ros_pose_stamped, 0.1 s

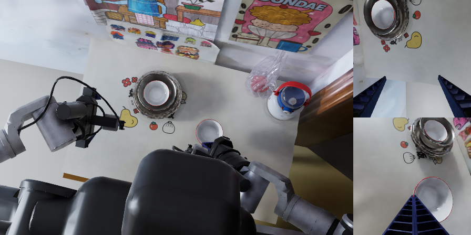R 244 -69 88, 35 52 -78, 93 -23 27, 3. L 259 259 160, 23 -20 -95, -97 -3 -23, 103. Camera 99 -12 1435, 16 3 -99, 19 -98 0
right_pose: {position: {x: 0.2442, y: -0.0691, z: 0.0876}, orientation: {x: -0.713, y: -0.616, z: -0.324, w: 0.087}}
right_gripper: {position: 0.0029}
left_pose: {position: {x: 0.2585, y: 0.2590, z: 0.1603}, orientation: {x: -0.701, y: 0.696, z: -0.155, w: 0.013}}
left_gripper: {position: 0.1030}

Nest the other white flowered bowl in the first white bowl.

right_pose: {position: {x: 0.2581, y: -0.0414, z: 0.0969}, orientation: {x: -0.704, y: -0.624, z: -0.326, w: 0.095}}
right_gripper: {position: 0.0000}
left_pose: {position: {x: 0.2584, y: 0.2591, z: 0.1601}, orientation: {x: -0.701, y: 0.696, z: -0.154, w: 0.013}}
left_gripper: {position: 0.1034}
